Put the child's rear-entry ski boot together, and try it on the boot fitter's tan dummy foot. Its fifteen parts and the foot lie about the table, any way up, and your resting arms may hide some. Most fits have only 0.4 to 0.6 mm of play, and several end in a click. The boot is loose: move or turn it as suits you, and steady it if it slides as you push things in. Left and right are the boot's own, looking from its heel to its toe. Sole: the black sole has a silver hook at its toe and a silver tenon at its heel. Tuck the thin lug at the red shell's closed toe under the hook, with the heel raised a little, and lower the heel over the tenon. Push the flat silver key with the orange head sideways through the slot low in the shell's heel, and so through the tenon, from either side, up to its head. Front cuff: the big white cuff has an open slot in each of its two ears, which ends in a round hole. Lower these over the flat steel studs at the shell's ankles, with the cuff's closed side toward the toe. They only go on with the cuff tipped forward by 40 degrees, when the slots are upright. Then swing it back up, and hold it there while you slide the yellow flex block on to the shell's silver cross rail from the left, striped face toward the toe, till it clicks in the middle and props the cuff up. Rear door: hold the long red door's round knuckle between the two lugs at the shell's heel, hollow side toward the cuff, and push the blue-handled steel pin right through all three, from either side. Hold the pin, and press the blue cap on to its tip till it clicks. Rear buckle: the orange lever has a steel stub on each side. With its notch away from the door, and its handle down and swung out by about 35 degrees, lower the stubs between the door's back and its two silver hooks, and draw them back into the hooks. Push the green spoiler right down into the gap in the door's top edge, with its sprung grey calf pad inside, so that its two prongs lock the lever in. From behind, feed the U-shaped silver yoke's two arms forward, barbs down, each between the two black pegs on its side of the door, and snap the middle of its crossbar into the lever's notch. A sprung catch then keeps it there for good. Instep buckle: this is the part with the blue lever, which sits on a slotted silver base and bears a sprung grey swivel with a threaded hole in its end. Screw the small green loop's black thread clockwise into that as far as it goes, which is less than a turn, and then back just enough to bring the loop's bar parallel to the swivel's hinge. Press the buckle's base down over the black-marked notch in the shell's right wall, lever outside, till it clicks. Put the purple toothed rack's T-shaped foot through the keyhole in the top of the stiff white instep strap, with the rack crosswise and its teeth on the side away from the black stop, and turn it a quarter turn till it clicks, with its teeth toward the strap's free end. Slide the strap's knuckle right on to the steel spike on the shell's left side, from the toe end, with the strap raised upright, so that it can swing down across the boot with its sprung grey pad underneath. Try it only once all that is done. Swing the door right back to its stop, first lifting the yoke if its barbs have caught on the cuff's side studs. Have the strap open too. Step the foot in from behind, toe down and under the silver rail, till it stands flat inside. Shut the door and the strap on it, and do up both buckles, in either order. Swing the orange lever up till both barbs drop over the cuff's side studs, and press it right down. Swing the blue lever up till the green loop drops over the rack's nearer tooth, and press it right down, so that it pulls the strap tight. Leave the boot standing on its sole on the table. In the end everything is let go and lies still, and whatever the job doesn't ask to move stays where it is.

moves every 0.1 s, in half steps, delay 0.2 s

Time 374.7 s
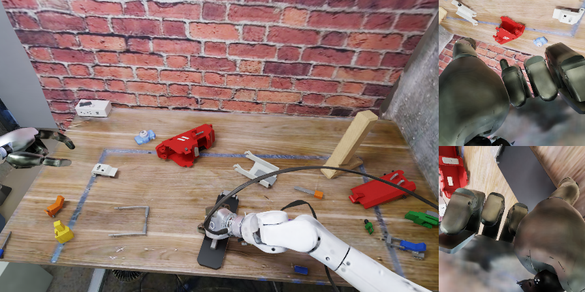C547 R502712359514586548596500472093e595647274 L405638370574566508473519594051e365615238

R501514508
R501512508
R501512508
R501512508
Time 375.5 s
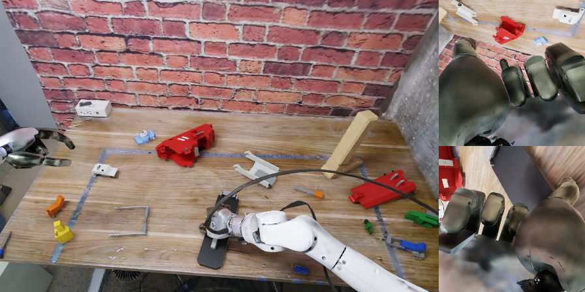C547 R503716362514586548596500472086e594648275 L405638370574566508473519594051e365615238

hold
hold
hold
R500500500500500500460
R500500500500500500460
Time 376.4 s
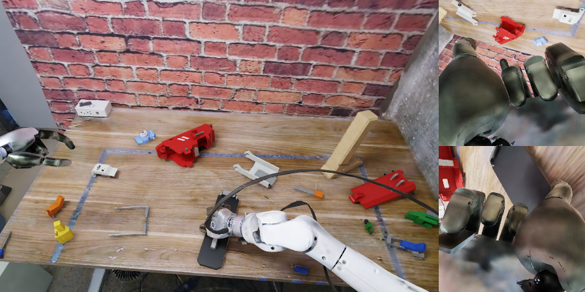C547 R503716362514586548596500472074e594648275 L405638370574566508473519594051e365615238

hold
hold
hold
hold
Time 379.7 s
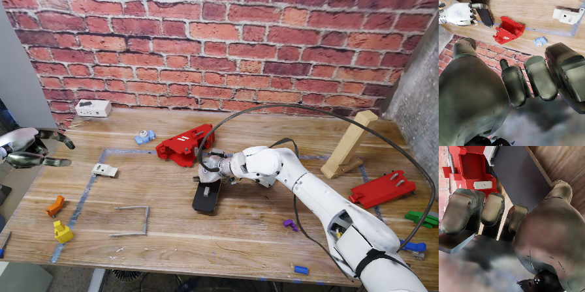C547 R495710406510587548598501479074e568632308 L405638370574566508473519594051e365615238

R492492505
R492490503
R492490503
R492490505
R494492504
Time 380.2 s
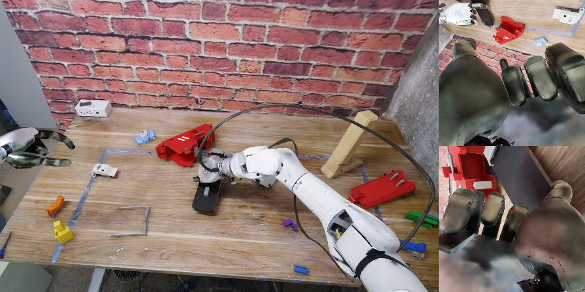C547 R495710406510587548598501479074e568632308 L405638370574566508473519594051e365615238

R494492504
R492490505
R492490505
R492500507502498500490
R492512507
R492518503
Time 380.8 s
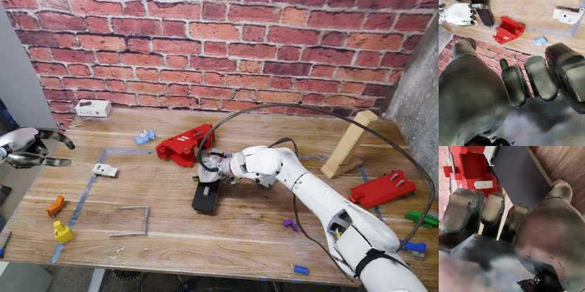C547 R494710407509587549598501480074e567632308 L405638370574566508473519594051e365615238

R494516502500500498490
R494510500
R494510500
R496510502
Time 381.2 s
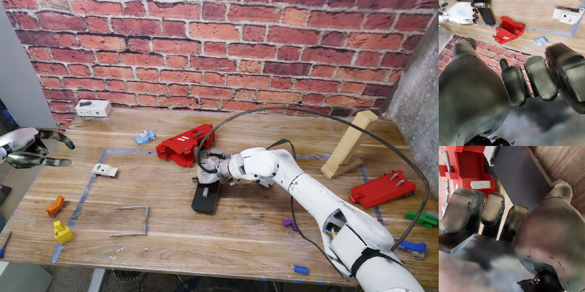C547 R494713407510587549598500480074e566632308 L405638370574566508473519594051e365615238

R498514500
R498510498
R496506498
R496504498
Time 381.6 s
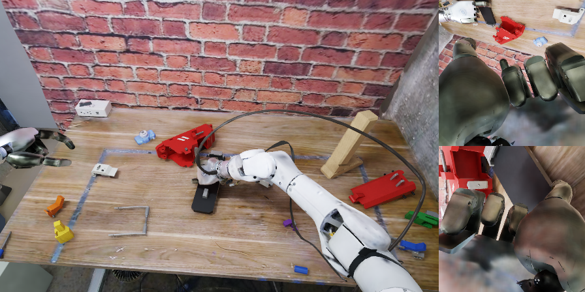C547 R494715407510586549598500480074e565632308 L405638370574566508473519594051e365615238

R496502498
hold
hold
R498500498500500500514
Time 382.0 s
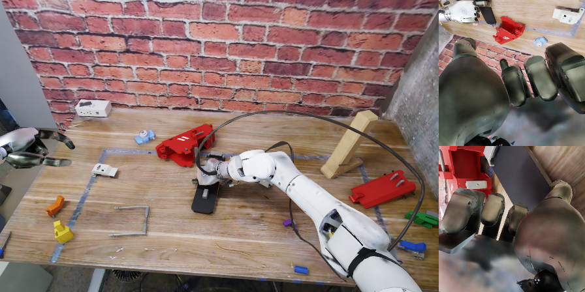C547 R494715407510587549598500480073e564632308 L405638370574566508473519594051e365615238

R498500498500500500512
R498500498500500500512
hold
R502506496
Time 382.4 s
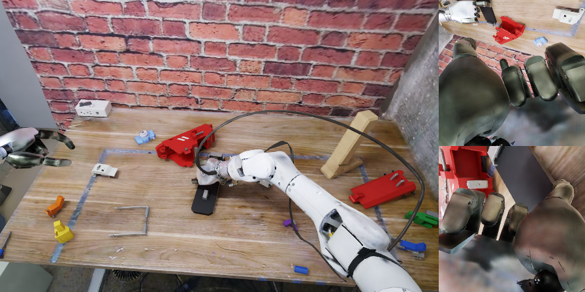C547 R493715408510586550598500480079e564632308 L405638370574566508473519594051e365615238

R502506496
R502506496
R502504496500500500515
R502504496500500500515
R504504496498500498508
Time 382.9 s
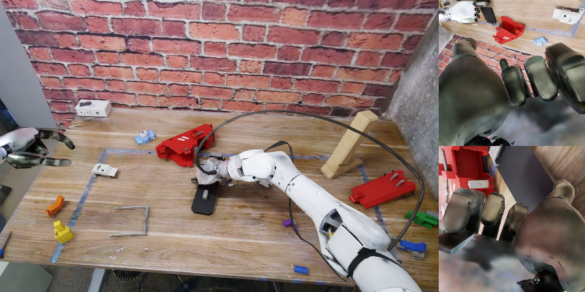C547 R493714408510586550598501480086e564632308 L405638370574566508473519594051e365615238

R508506497
R506506498
hold
hold
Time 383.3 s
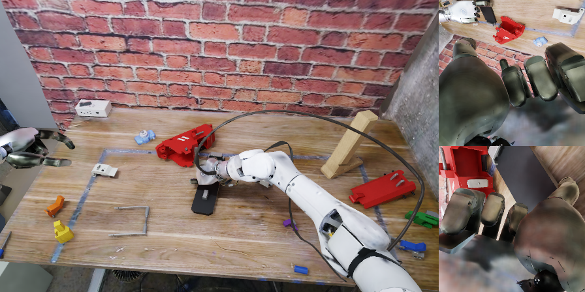C547 R493715407510586549598500480093e565632308 L405638370574566508473519594051e365615238

R502504498
R502504498
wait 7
R501472486502498498500
R502446472504496496500
R504430468506494496500
R509456479504498496500
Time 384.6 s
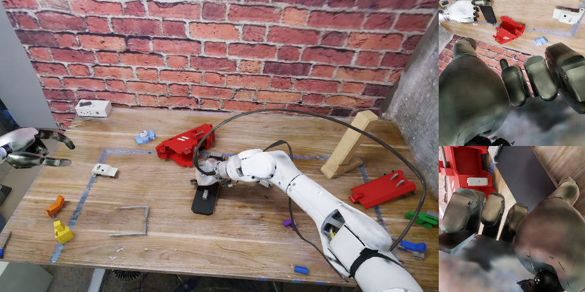C547 R492710404511586550598498481093e567632308 L405638370574566508473519594051e365615238

R523460486507492485500
R537452483512486475500
R529456492513488481500
R534452496513490481500
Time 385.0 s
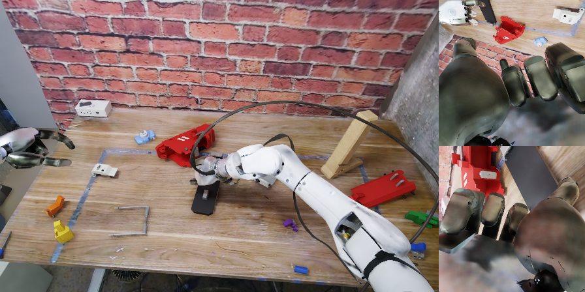C547 R496701399516582554599489487093e574631306 L405638370574566508473519594051e365615238

R545450491514488475500
R534454496513490481500
R509456481508492495500
R491456459502494504500
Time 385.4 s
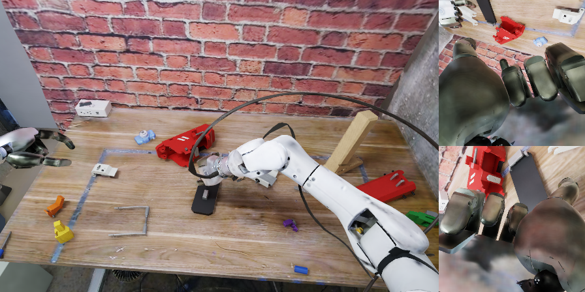C547 R501692398522575562597477493093e579627306 L405638370574566508473519594051e365615238

R491464465500496504500
R476482470493500515500
R457494463486504527500
R466498472489504521500
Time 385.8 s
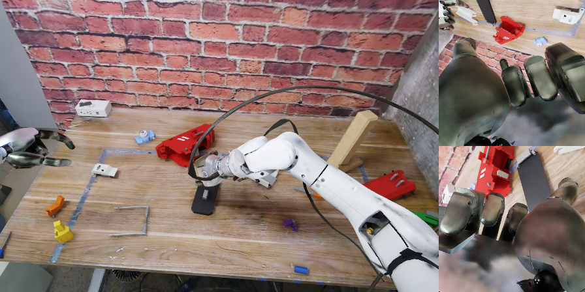C547 R497685390515578561599484496093e583627304 L405638370574566508473519594051e365615238

R468498472488506521500
R457488467482508529500
R451482465481508536500
R453478467480508534500
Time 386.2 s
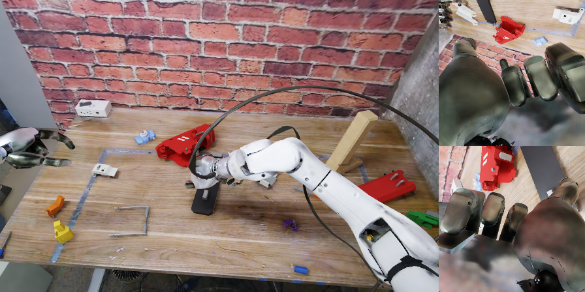C547 R489684384504585553600499493093e583631302 L405638370574566508473519594051e365615238

R458474469480510534500
R460470473482510533500
R470472478484510529500 L517516519498498504540
R479476482486508525500 L535530540497498508540
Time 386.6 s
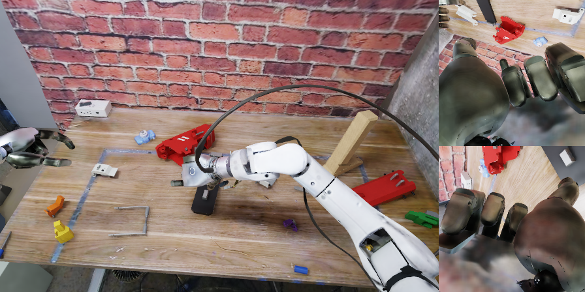C547 R479677378484590541596524485093e584636298 L405638370574567508472519594059e365614240

R483478487488508523500 L550538547497500512527
R487476489486508523500 L550536548497500512510
R489474491486508523500e511508485 L550538548497498512505e500486558
R492474495488508521500 L550538548497498510500e502486560
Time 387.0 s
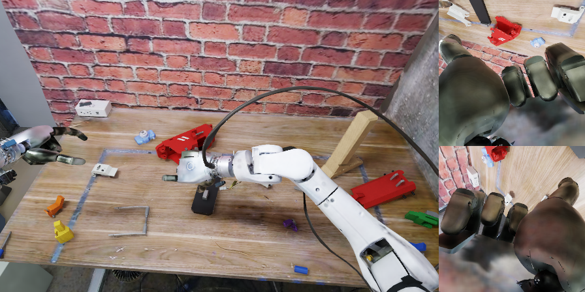C547 R475672374470590533590538478093e584639295 L412646379569572509469519593093e365610247

R498476496488510521500 L550534548499500510500
R498474494488510521500 L550530550499500512500
R500474496488510521500 L544536551497498512500
R502472498486508521500 L542540549497498514500
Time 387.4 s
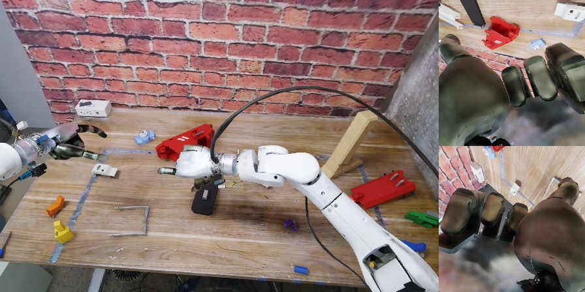C547 R473666373460587527583547470093e585641293 L421652388565576509466518592093e365607257

R506474502486510521500 L544532553499498512500
R508474505488510521500 L551520564501496512500e522578579
R512474503488510521500 L562524574501496514500e537604590
R514472503486510521500 L582526580499498512500e550610603
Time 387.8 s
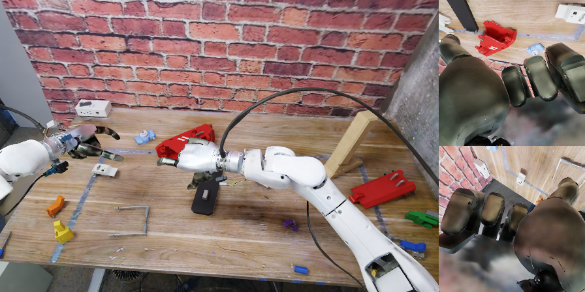C547 R473660373449583522573556461093e586644289 L424661394558581508462518591093e368609269

R514474505486512521500 L598520581501500510500e560590608
R519476507485512519500 L596512575501500508500
R521476507485510519500 L575514565500500506500
R523476510487510519500 L552522556501498508500
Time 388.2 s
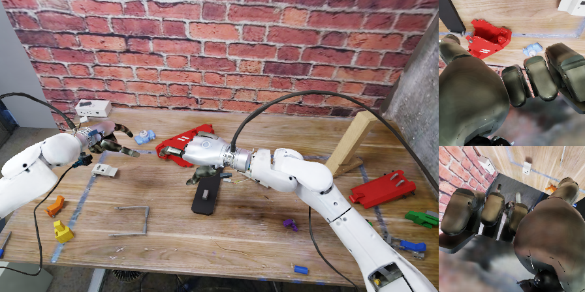C547 R474653374438576517561561450093e587646285 L436669406550586508458516590093e376623282

R525478512488512521500 L548530553499498508500
R529478510486512521500 L552534550497498508500
R529480510485512519500 L550532552497498508500
R533482512485512519500 L550530552497498510500
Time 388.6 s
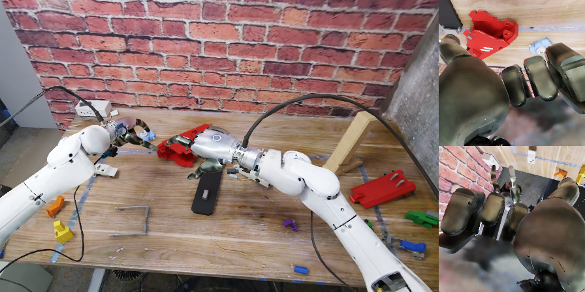C547 R478648375428568515548564440093e588649282 L445675417544589508456514589093e387628296

R535482511485510519500 L548532553497496510500
R537484513485512519500 L548532553497496510500
R541484515485512519500 L548532551499496510500
R541486513485512519500 L546532553499498510500
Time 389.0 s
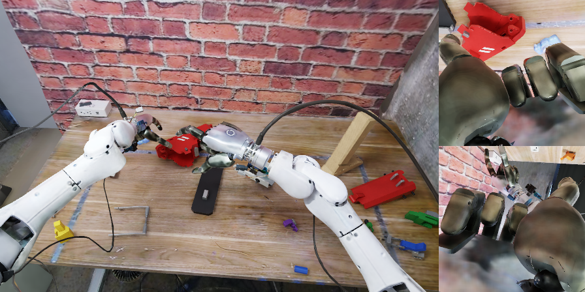C547 R484643378420559514535563431093e588651277 L454682427538592507453513587093e400630307

R543488515487512519500 L546532553497498510500
R545490513485512519500 L544532553497496510500
R549492512485512519500 L546528555499496510500
R549492514485512519500 L546530553499496510500
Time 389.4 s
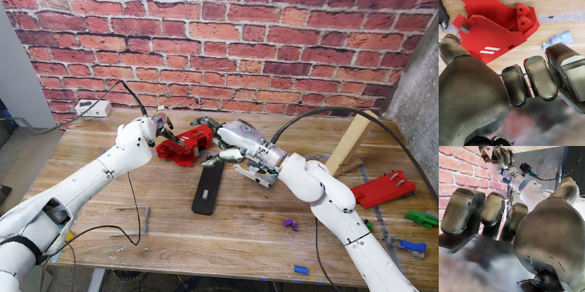C547 R491639380413548515520560423093e589653273 L462690436531595506450511586093e415629316

R559492516482514521500 L528516532498498506500
R571492517480516526500 L511500513
R551500510487512515500 L494494506
R551506510487512515500 L494498502
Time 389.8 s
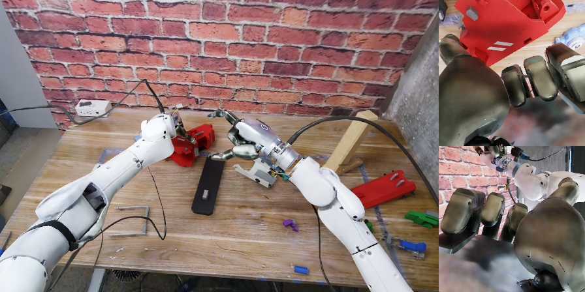C547 R503636384408534518503551414093e590655267 L468694443527596506448510585093e429626321

R563498509484512521500
R555502510485512517500
R557508508485512515500
R565504505484512521500
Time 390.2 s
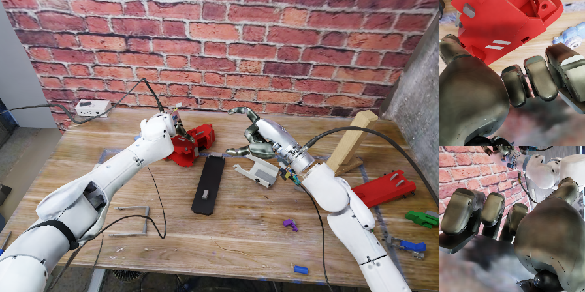C547 R512635386406526521492544410093e591656262 L468694443527596506448510585093e429625321

R559508508487512517500
R559512506485512515500
R568510503482512521500
R560510502485510517500
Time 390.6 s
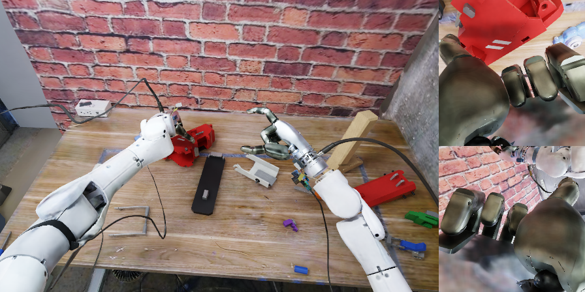C547 R524636387405514527478530407093e592657256 L468694443527596506448510585093e429625321

R560516500485510517500
R568514499483512519500
R564516499485512517500
R564516495485512517500
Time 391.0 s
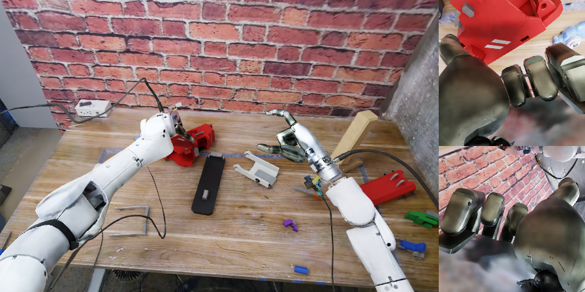C547 R535637387405505532470518407093e592658251 L468694443527596506448509585093e429625321

R568518493484512521500e509496463
R566518491485510517500e511496465
R565524489485510515500
R569522487483512519500
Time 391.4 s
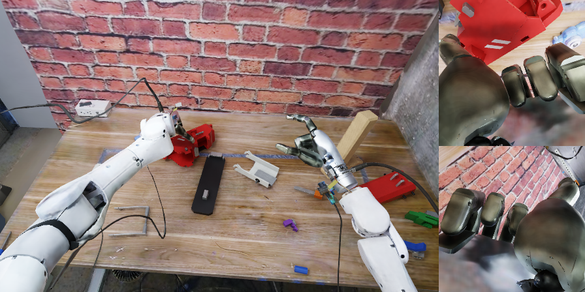C547 R549640386408495539461503408093e593658243 L468694443527596506448509585093e429625321

R565522487483510517500
R565522483485510517500
R569522481485512519500
R565524481485510519500
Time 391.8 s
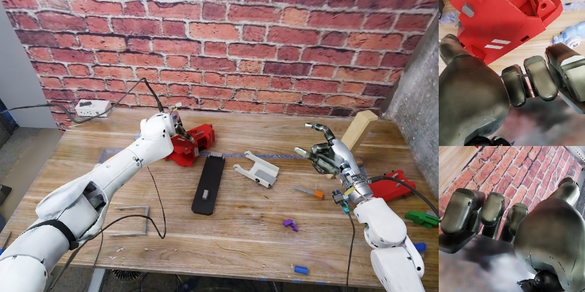C547 R562643384412487546455487411093e593658237 L468694443527596506448509585093e429625321

R565524477483510519500
R568524475484510521500
R562522475485510519500
R562524471485510519500
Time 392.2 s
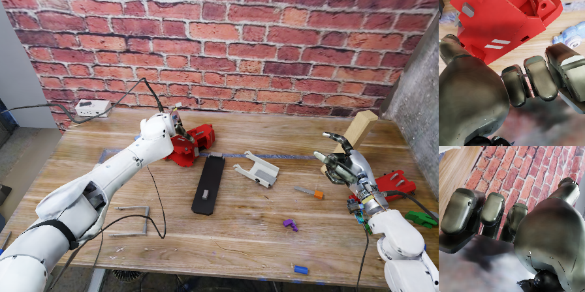C547 R573646381417480552453473416093e593658232 L468694443527596506448509585093e429625321

R560520468485510519500
R556520470485508517500
R535514481491506511500
R529510484493504509500
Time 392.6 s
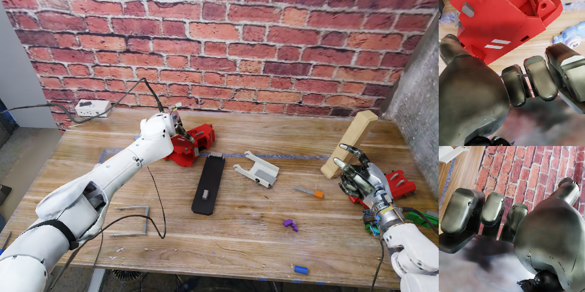C547 R585650375424474560453458422093e593657225 L468694443527596506448509585093e429625321

R527508482493504509500
R529510482493504509500
R523508484495504508500
R517508487494502506500
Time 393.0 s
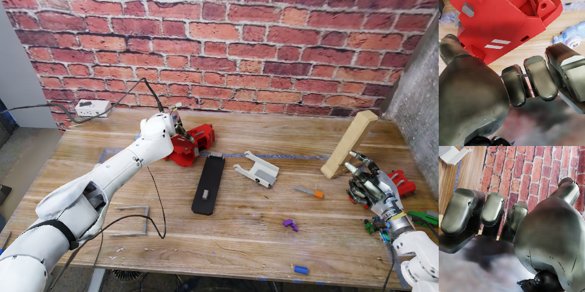C547 R589651373427473562454452425093e593656222 L468694443527596506448509585093e429625321

R515506489496502504500
R513504489496502504500
R513504489496502504500
R513506491496502504500
